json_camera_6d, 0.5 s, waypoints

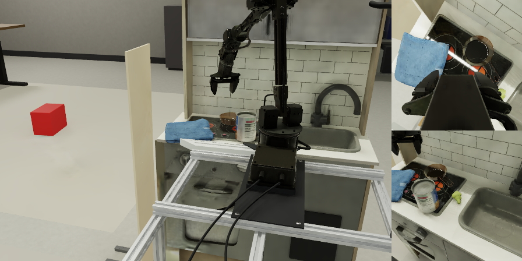R 88 -133 1177, -11 78 61, 95 -9 29, 56. Camera 451, 0 -93 -37
{"arm": {"position": [0.088, -0.133, 1.177], "rotation": [-0.282, -0.615, 0.736, 0.953, -0.093, 0.288], "gripper": 0.056}}

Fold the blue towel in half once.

{"arm": {"position": [0.036, -0.121, 1.171], "rotation": [-0.226, -0.550, 0.804, 0.972, -0.067, 0.227], "gripper": 0.042}}
